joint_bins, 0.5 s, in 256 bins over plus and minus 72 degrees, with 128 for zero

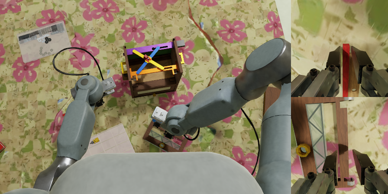R joints 8 73 -115 94 101 -23 28, 256 -102 38, 2 2 -100, 88 -48 1, 24. L joints 59 -82 -18 -74 71 35 64, 408 212 13, 15 7 -99, -89 -43 -17, 16. Camera 97 6 1200, 26 0 -97, -2 -100 0

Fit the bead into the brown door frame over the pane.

128 128 128 128 128 128 128 61 128 128 128 128 128 128 128 0
